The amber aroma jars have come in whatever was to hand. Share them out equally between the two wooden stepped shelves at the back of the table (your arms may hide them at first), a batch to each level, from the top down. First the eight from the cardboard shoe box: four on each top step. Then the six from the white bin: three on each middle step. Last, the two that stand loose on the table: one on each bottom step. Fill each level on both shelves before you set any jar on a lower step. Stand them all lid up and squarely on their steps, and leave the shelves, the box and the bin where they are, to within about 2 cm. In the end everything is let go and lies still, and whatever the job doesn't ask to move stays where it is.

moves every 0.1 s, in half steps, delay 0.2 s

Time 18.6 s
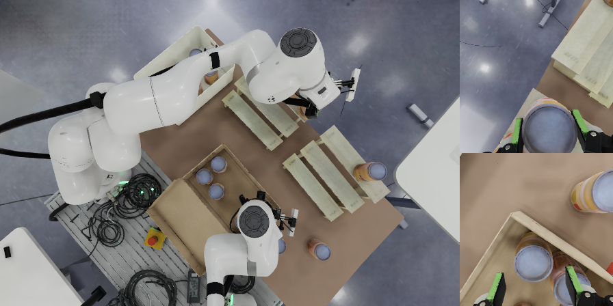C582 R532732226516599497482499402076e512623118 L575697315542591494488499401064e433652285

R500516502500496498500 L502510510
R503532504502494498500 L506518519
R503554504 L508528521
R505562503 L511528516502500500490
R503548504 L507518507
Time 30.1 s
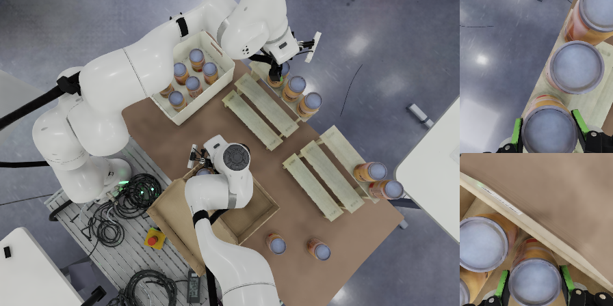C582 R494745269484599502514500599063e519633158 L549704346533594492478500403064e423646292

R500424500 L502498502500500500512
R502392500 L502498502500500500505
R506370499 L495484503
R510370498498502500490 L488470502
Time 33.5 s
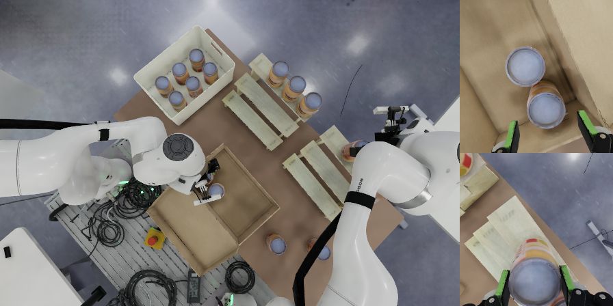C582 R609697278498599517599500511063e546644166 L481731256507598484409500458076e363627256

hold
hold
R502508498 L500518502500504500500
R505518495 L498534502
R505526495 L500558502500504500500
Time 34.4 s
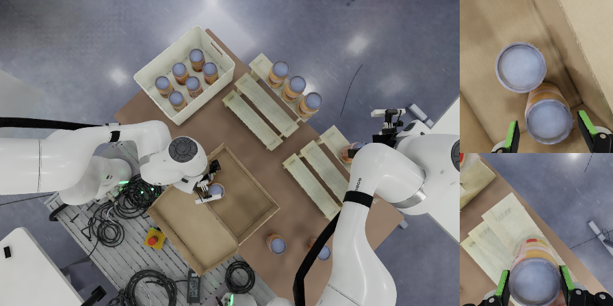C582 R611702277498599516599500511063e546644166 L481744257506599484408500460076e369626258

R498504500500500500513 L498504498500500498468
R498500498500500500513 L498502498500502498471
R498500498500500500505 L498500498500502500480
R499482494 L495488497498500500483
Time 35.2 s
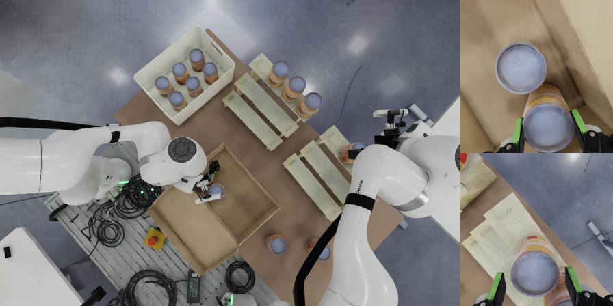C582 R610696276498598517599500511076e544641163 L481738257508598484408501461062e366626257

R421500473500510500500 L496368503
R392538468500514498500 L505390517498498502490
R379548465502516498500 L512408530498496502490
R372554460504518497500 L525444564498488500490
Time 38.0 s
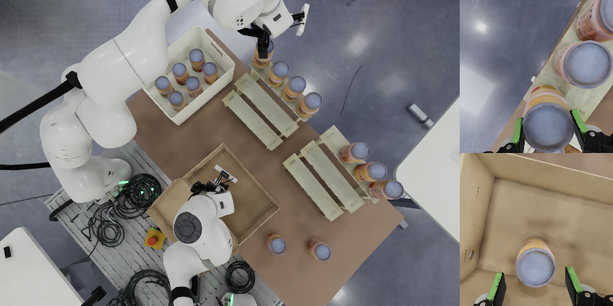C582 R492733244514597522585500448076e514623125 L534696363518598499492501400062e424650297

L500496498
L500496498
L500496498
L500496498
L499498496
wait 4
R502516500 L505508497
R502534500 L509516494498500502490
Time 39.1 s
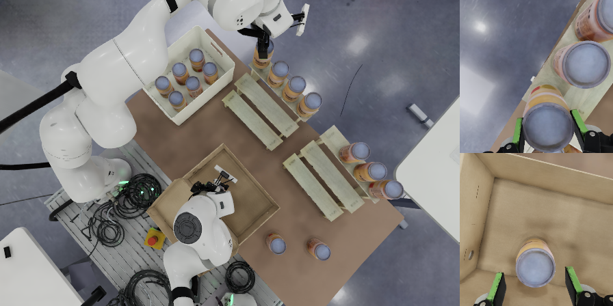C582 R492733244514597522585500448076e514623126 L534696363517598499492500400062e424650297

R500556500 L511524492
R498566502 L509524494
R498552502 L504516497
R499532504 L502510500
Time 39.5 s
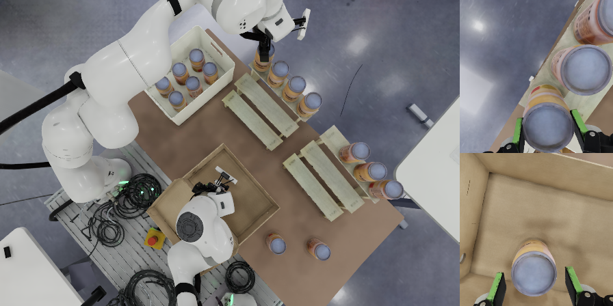C582 R493743243514597522585499448076e514623129 L536700361516599498492499400062e425651297

R501510504500502500468 L500504500502498500515
R500504502500502500468 L500504500502498500515
R498502502500500500471 L500502500500500500515
R498502502500500500480 L500500502500500500507
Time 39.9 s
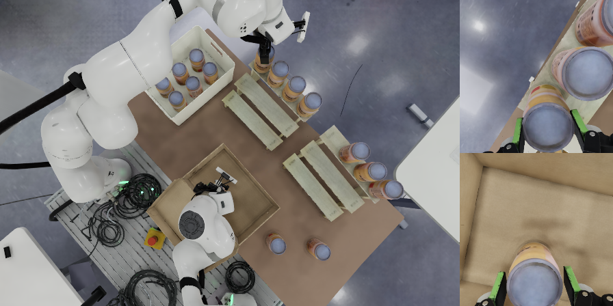C582 R493747244514597522585500447063e515624133 L536701361517599499492500400069e425651297

R503482504500500500480 L494484501
R507464505500498500480 L490468500
R529422515500496500490 L471452496
R547396523498494500490 L458450494
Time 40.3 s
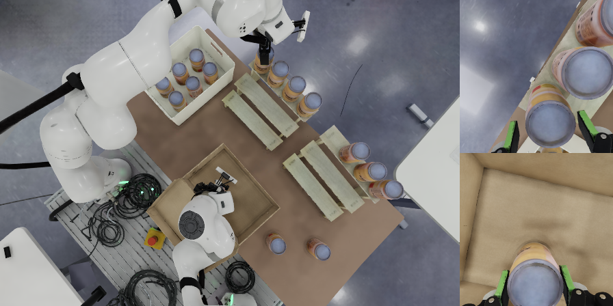C582 R493744244514596523585500448063e515623131 L535698361517598499492500400077e423649296

R571386539498490502490 L438482486498498502500
R576392544496488503490 L426512478
R588410554498484502490 L411546471500496502500
R591418559498482500490 L402552468500496502500
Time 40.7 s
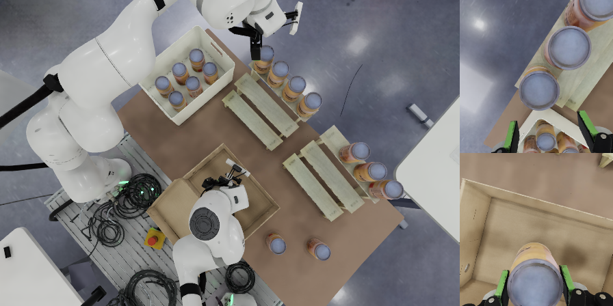C582 R507722251512596524588500453063e516623125 L523692358516599498493499400077e414641291

R601446570498476500490 L389560465501494504500
R609466578496472501490 L387564463503494504500
R614478581498472502490 L382568462503492504500
R614476579498470502490 L382564460503492504500
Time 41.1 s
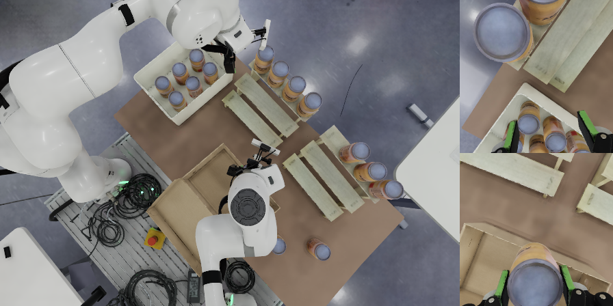C582 R529709265509596525595499468063e520624131 L501704352513599499498499400077e397630280

R612474574498470502490 L383562464501494504500
R616476573498470502490 L385562464501494504500
R620476568498470502490 L385564464503494504500
R620476562498470502490 L385564464502494502500
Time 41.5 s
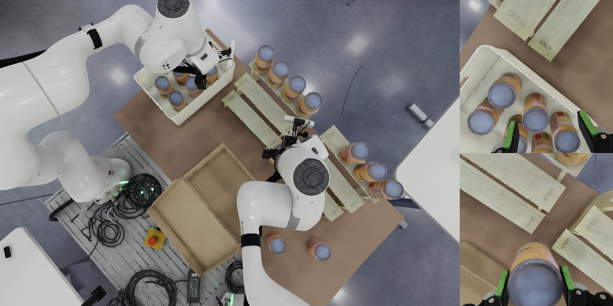C582 R554705280504596526599499489063e527628146 L477717344510599499503499400077e379626269

R625476553498472502490 L400562467
R628478548498476502490 L416558476502498502500
R619482535498480502490 L446540486
R605484528498484502490 L470526492
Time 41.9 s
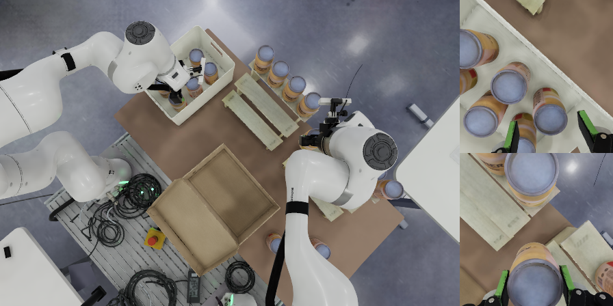C582 R581701290499597526600499509063e537637160 L455729337509600500506499400077e367626261

R567488517500490502490 L489508498
R539490511500494502490 L494504501
R507496507
R498496502
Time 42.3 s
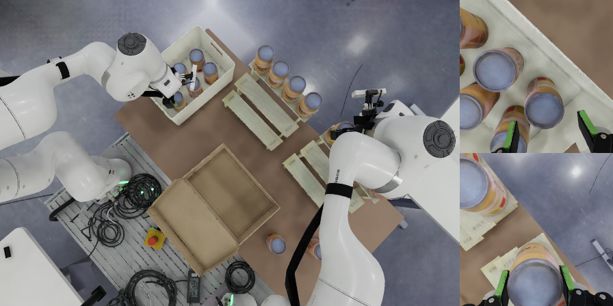C582 R598699294496597525599500516063e546647169 L452732335509600500507500400077e363626258

R496500503
R496500503
R496500503
R496500503
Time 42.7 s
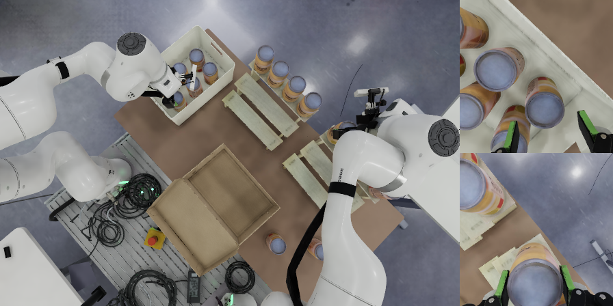C582 R598699294496597525599500516063e547648170 L451732336509600501507500400077e363626258

R496500503
R496500503
hold
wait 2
R501508496 L500518502
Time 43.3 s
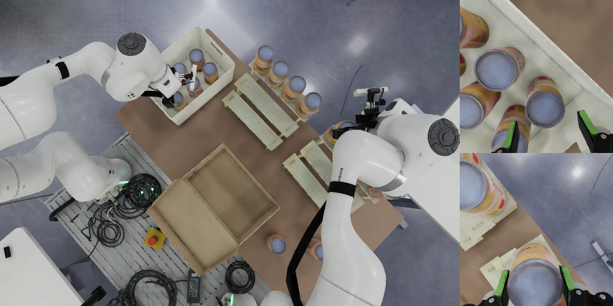C582 R597699294495597525599500517063e547648170 L451732336509600501507500400077e364626258

R505518493 L500534502
R506526491 L501558504
R505526493 L503566504
R501518496 L502552502
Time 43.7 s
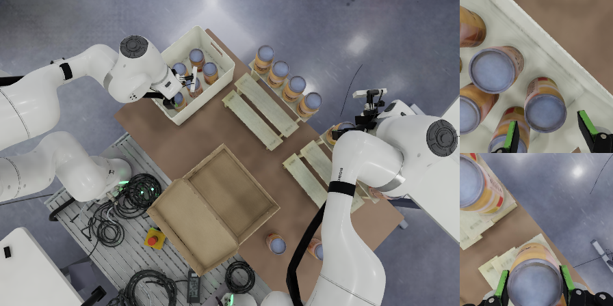C582 R598702293495597525599500517063e547647170 L451739336508600501507500400077e366626260

R500512498 L504532501
R500504498500500500514 L504510499500498498468
R500502498500500500513 L502504500498498498468
R500500498500500500513 L502502500500500498470
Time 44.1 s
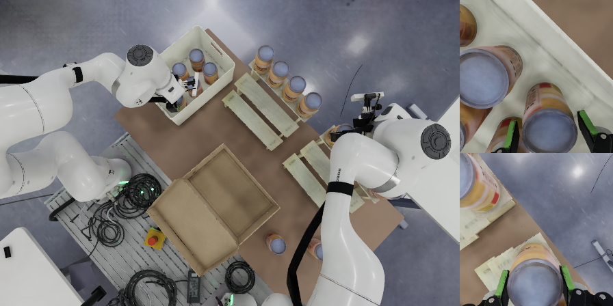C582 R599705293495597525599501517063e547647169 L451746336508600501507500400074e369626263

R500498498500500500505 L502500502500500500480
R499480494 L504484499500500500481
R500462488 L504468499500500500481
R494432469 L505426495
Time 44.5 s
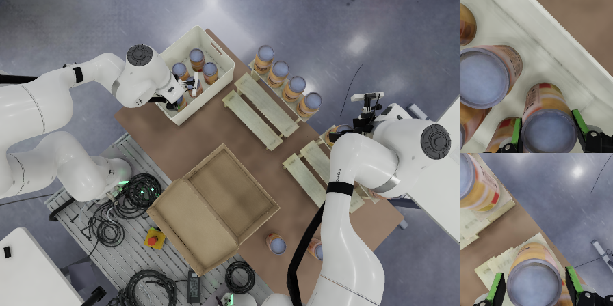C582 R599704293495597525599500517076e546646168 L451746336508600500507500400064e368626262

R489418455 L502396491
R469436427 L505372485
R455468407 L508370480500498500490
R445498397 L517384470498494500490
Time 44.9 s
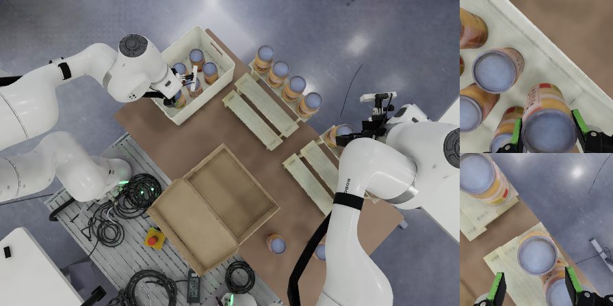C582 R596688284495597525599500517075e543639161 L452727335509600501507500400064e362627257

R448502400 L519396464498494500490
R461506428 L530432443498490500490
R477506454 L539456427500484500490
R491506485 L549498407500480500490
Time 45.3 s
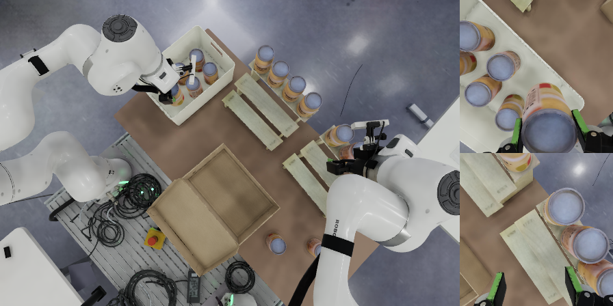C582 R586686265495597525599501517075e534628145 L456706327508600501512500401064e357628252

R497506496 L554516402500478498490
L544556416500482498490
R500504500 L538580433500484498490
L529608449500488498490
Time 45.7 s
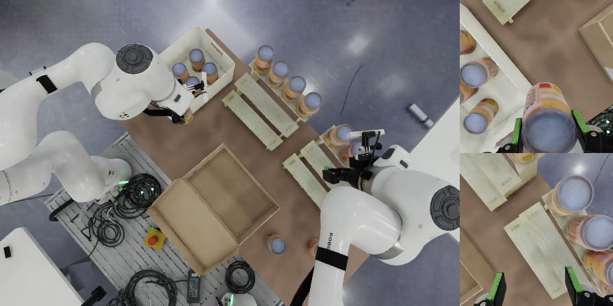C582 R585687263495597525599501517075e532626140 L466709308508600502526500404064e357629249

L532616455500492498490
L525604462500494498490
L522588469
L517552480502496498490
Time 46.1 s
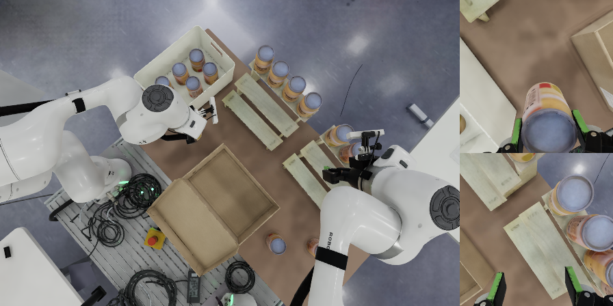C582 R585687263495597525599500517075e532626140 L470732298507600502533500406064e361628250

L511534486
L505510495
L502502500
L504498501
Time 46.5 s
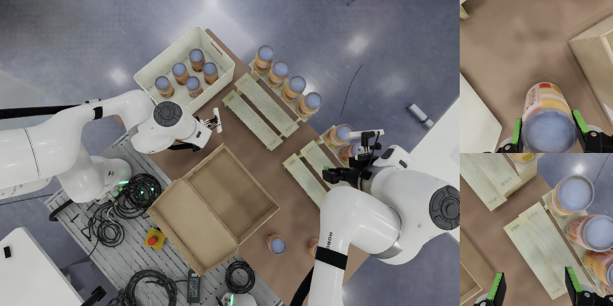C582 R585687263495597525599500517075e532626140 L472741295508600503534500406064e366627252

L504496501
L504498501
hold
hold
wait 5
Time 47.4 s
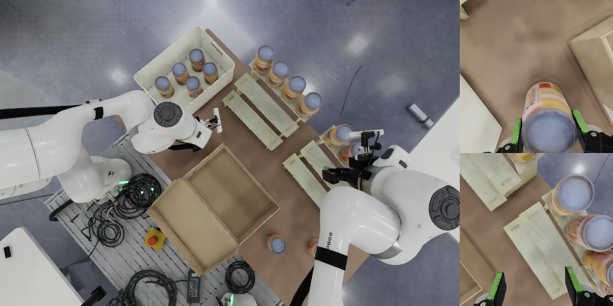C582 R585687263495597525599500517075e532626140 L473741296508600503535500406064e367627253

hold
L500508498
L500516498
L500526498
L500526500
R484506503 L500520498
R469512508500498500500 L500512500
R431528520 L500506500500500500514
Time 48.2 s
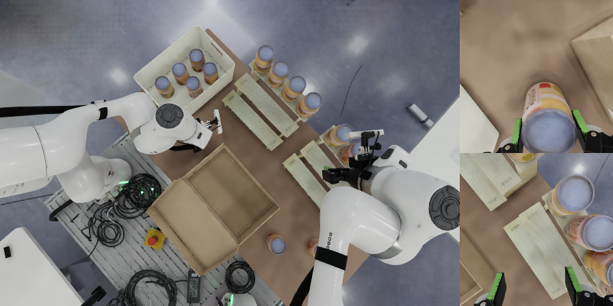C582 R584687263495597525599501517075e531626140 L473746295508600503535500406064e369626254

R408538528502500500500 L498502500500500500513
R386548533504498499500 L498500500500500500513
R386550533 L498498500500500500506
R386550533504500499500 L498482500
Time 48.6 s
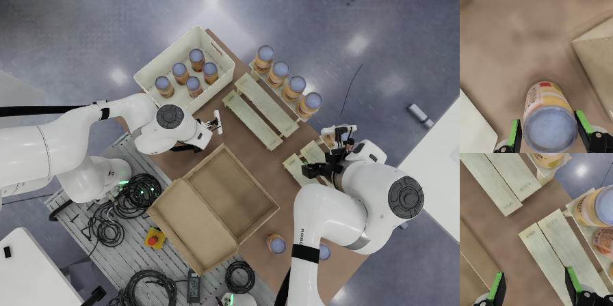C582 R566695269495596526598500519075e528626139 L473746295508600503535500406077e369626254

R385548537 L496466499
R383550537504498499500 L487430507500498500500
R385550537 L481408516500496500500
R387550539504498501500 L464408546502484498500
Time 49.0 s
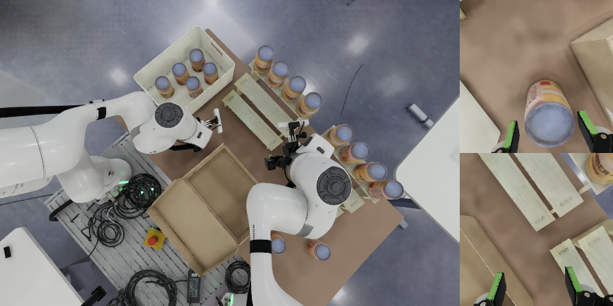C582 R541705276495596528598500520075e524626140 L473739296509600503535500406077e365627252

R387548537 L450426569502476498500
R385550537504498501500 L436464596503460495500
R385550539 L429482606505450493500
R384550541504498501500 L426504612509444492500
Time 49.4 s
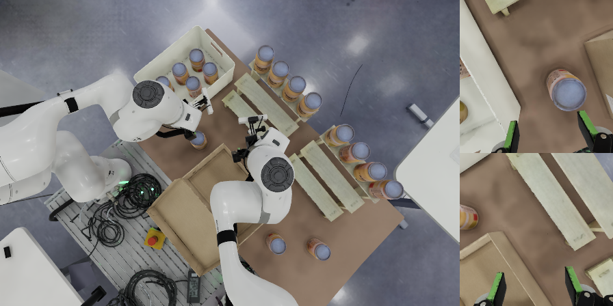C582 R516715283493595530597500522075e522628147 L464723310511599506553499415077e357630246

R386548541 L428512612511440492500
R385548539502498500500 L432526609511442494500
R386548541 L432536609509446496500
R398542539502500500500 L441540595508458498500
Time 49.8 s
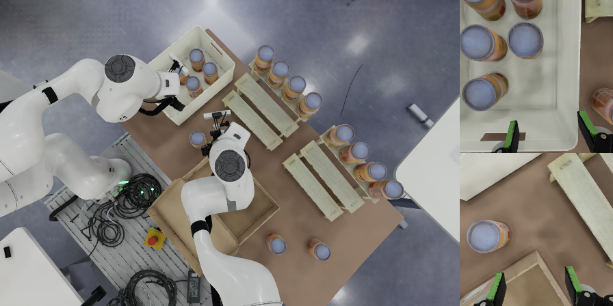C582 R491725290492594532597500524075e519632157 L449725333512598517584499445077e359630241

R413538534 L450536585506470499500
R447524523 L470522553504482499500
R467514517 L478514535502492500500
R490506510 L494504511
